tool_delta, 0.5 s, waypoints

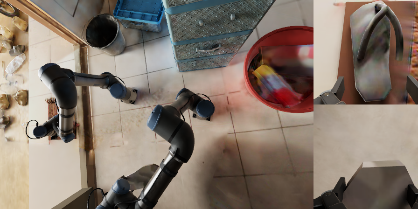R -385 884 -421, 0 100 0, -48 0 88, 80. L -1121 988 -99, -50 86 -6, -12 0 99, 88. Camera 1123, -22 97 11, 97 23 0

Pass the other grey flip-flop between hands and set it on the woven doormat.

R502467492499500489465 L500500500
